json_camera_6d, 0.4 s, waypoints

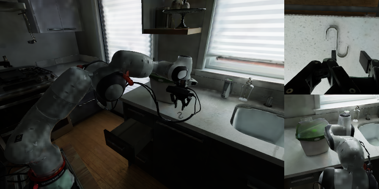R 252 88 942, 3 88 47, -79 -26 55, 45. Camera 557, -2 -89 -45
{"arm": {"position": [0.252, 0.088, 0.942], "rotation": [-0.611, 0.383, -0.693, -0.791, -0.265, 0.551], "gripper": 0.045}}

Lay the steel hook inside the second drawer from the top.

{"arm": {"position": [0.259, 0.130, 0.964], "rotation": [-0.615, 0.356, -0.704, -0.789, -0.259, 0.558], "gripper": 0.045}}
